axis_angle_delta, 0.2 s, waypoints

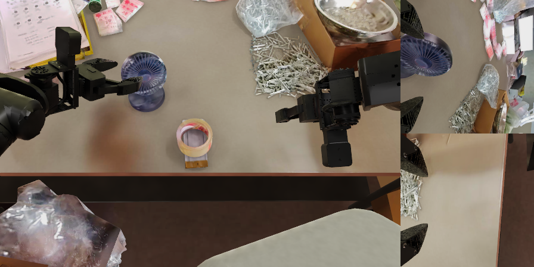R 510 -218 121, 34 0 -94, 0 100 0, 77. L 666 207 164, 60 -62 -50, -66 -74 13, 92. Camera 135 64 815, 45 -3 -89, -8 -100 0

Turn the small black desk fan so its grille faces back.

right position: 0.0 0.0 0.0; rotation: 0.38 -0.03 -0.92 0.1; gripper: 7.7
left position: 1.1 3.5 -2.2; rotation: -0.54 0.27 0.80 1.9; gripper: 9.2
